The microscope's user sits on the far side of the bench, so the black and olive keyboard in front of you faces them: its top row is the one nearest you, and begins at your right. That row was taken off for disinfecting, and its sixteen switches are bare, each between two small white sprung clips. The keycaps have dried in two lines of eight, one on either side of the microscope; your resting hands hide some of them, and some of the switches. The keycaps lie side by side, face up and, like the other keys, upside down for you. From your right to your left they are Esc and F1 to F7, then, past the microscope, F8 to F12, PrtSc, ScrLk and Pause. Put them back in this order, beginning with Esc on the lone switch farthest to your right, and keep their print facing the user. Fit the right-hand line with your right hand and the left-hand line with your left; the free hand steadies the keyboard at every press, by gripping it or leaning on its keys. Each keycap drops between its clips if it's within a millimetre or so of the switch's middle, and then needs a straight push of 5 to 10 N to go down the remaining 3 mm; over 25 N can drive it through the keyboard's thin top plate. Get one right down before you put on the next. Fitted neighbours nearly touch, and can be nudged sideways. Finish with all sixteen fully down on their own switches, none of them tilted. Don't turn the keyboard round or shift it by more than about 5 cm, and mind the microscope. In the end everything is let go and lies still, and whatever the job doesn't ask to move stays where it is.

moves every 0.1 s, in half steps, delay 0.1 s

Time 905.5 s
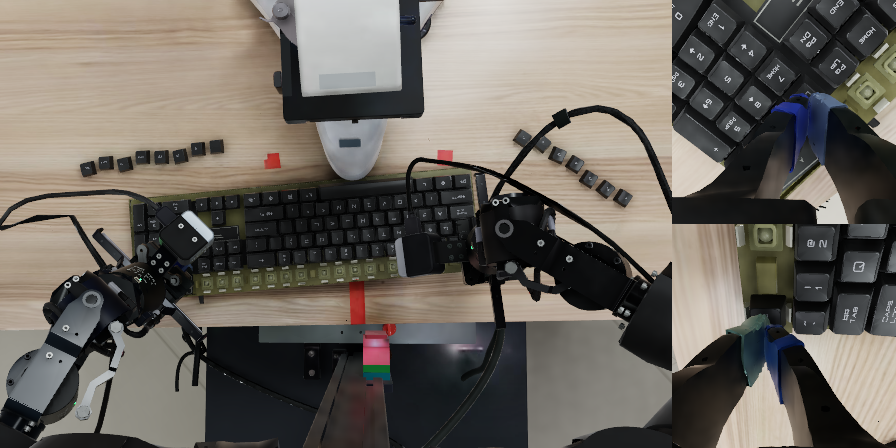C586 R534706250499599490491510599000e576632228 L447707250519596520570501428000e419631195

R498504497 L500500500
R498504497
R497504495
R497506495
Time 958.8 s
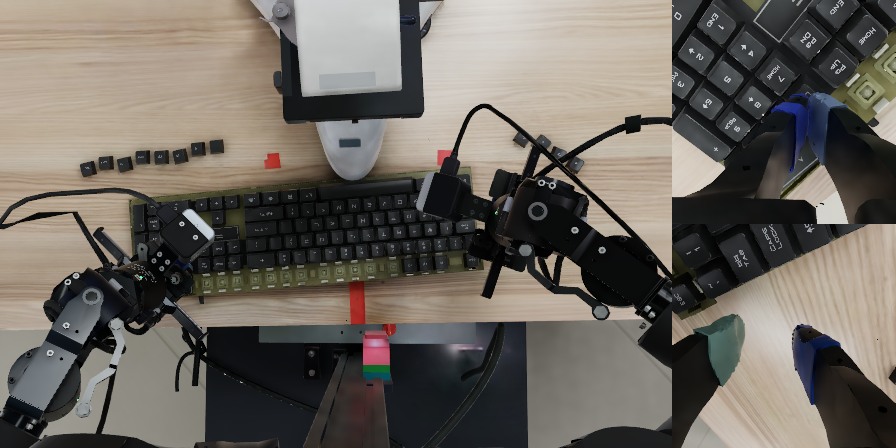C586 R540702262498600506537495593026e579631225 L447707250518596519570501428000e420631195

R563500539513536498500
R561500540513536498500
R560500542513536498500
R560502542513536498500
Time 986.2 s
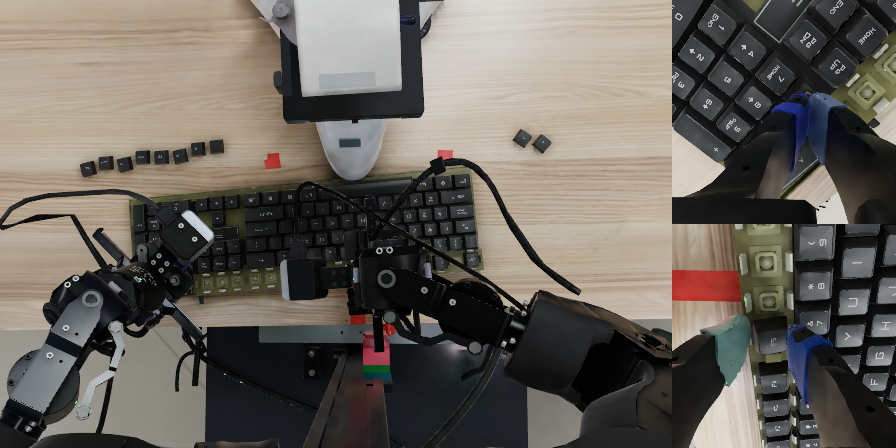C586 R501707247488599502495497600020e556647225 L447707250519596520570501428000e419631195

R498484501 L500502500
R498486501 L500500500
R501492504
R503496505
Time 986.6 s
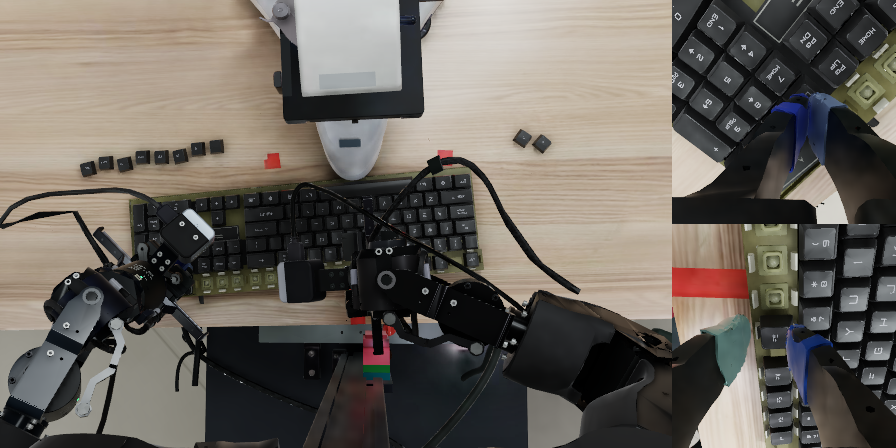C586 R500705247488599502494497600020e556647225 L447707250518596519570501428000e420631195

R503498505
R504498502
R504498502
R502498503
hold
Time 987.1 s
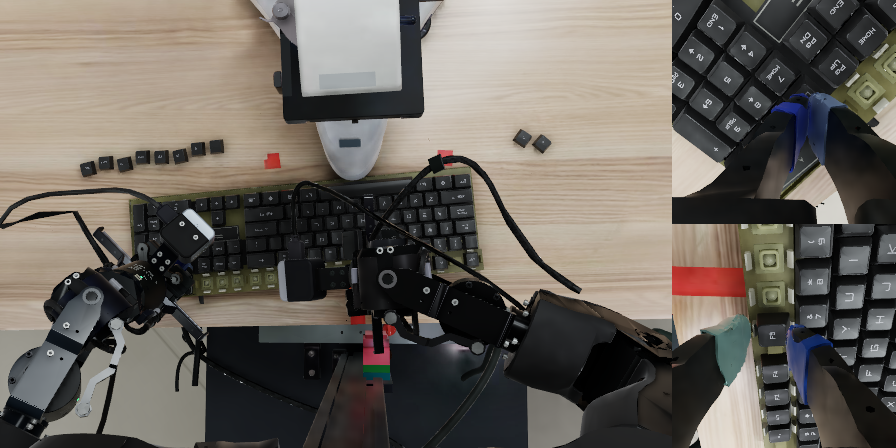C586 R501704247488599502495497600020e556647225 L447707250518596519570501428000e420631195

hold
hold
hold
R506502498488500489480 L498502497
R512504499477498477480 L498504494
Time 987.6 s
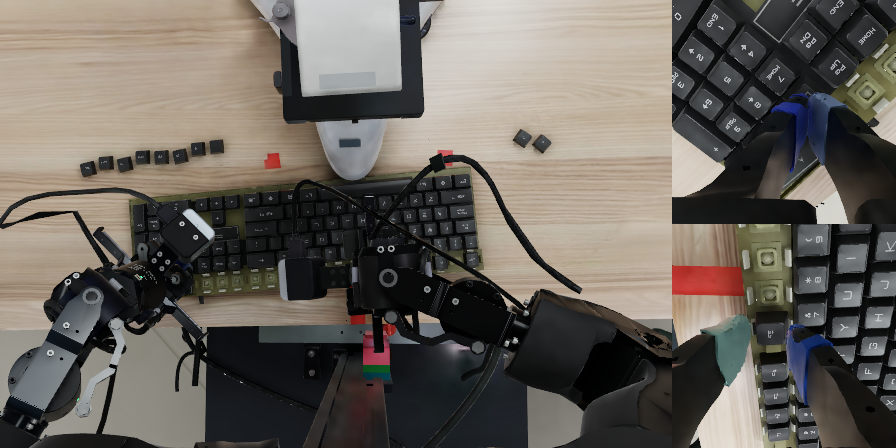C586 R502704246491600498495501600008e555647226 L447707250518596519570501428000e420631195

R503504508484496484492 L497504492
R496504505494496495500e490492531 L496506491
R499508498495496496500e499488530 L495506489
R500508500495494496500 L495506486
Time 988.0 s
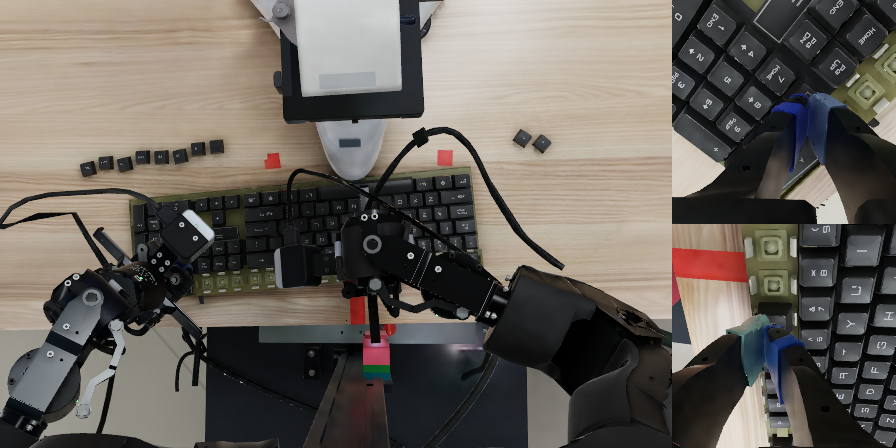C586 R502705247498600490493509599000e552647230 L447707250519596520570501428000e420631195

R506510498497496495500 L495506489
R504510495 L495506489
R502510492 L497506488
R502510492 L495506489
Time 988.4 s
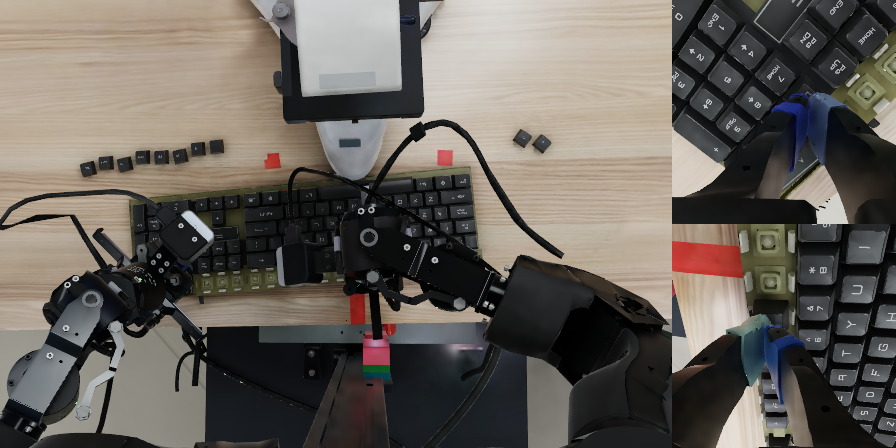C586 R503706247500599489493511599000e552646232 L447707250519596520570501428000e419631195

R504510492 L495506489
R505512489 L495506489
R507512488 L495506489
R508512487 L495506489
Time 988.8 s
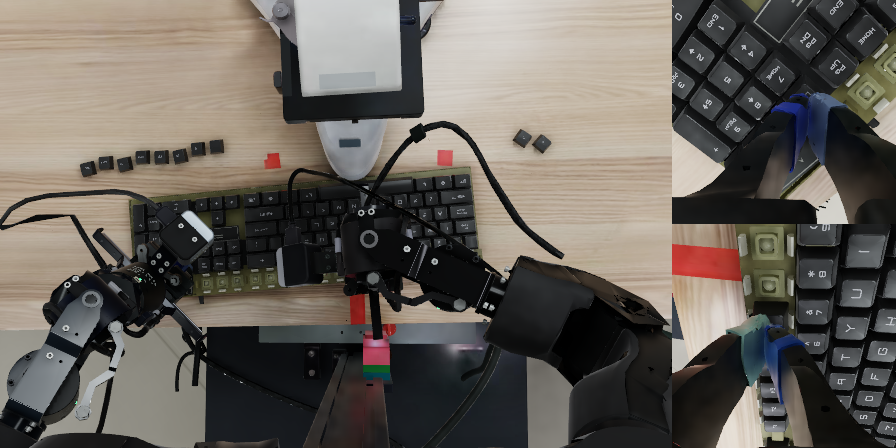C586 R503706248499599489492511599000e552646232 L447707250519596520570501428000e419631195

R508510487 L495506489
R508510487 L495506489
R503508491 L496506491
R500506493 L498504494
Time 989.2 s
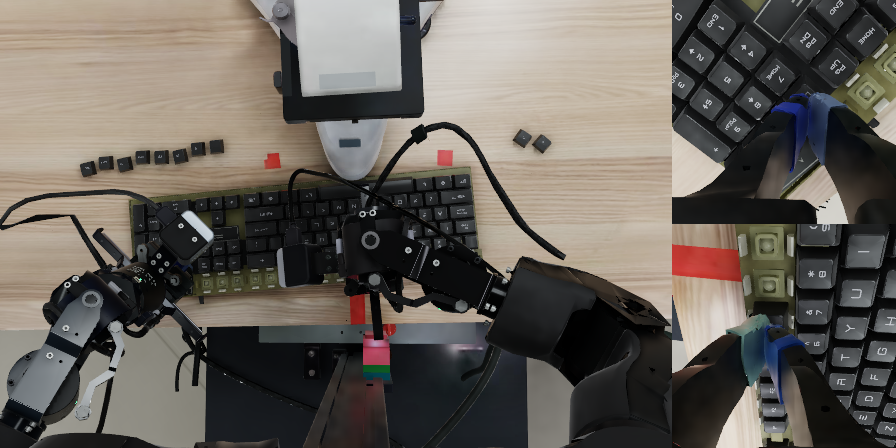C586 R503706248499599490492510599000e552646232 L447707250519596520570501428000e420631195

R498504494 L499502498
R498502497 L500500500
hold
R498504497
R498504497
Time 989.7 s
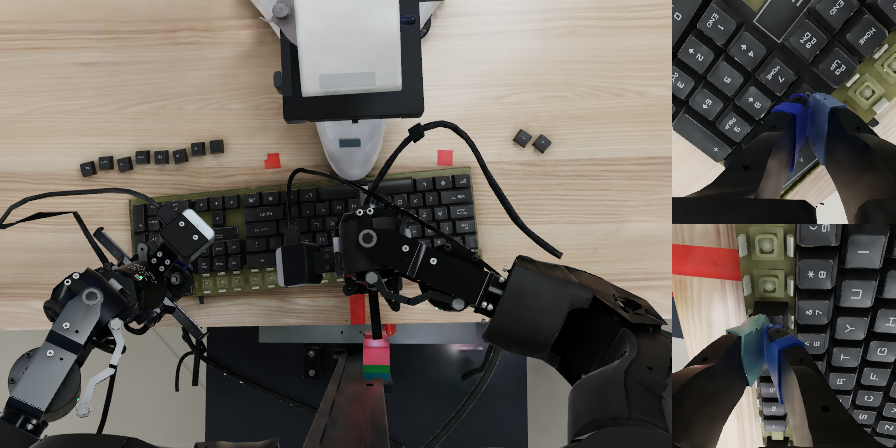C586 R503706248500599489492511599000e552646232 L447707250519596519570501428000e420631195

R499504496
R499504496
R499504496
R498502497
R499502496
R499502496
R499502496
R499502496
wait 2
R503488498
R504474499
